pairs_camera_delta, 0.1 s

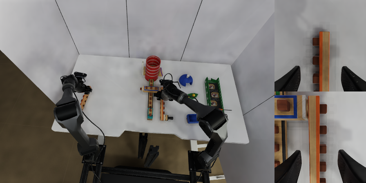R 170 38 1049, 1 19 98, 100 6 -2, 50. L -346 -3 1074, 5 24 97, 98 18 -9, 55. Camera 993, 1 -49 -87

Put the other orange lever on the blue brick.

R: position x=+0 y=-3 z=-7 rotation rx=-1.2 ry=+0.3 rz=+3.4 grip=+6 | L: position x=+0 y=+1 z=+8 rotation rx=-0.1 ry=+0.0 rz=+0.1 grip=+1
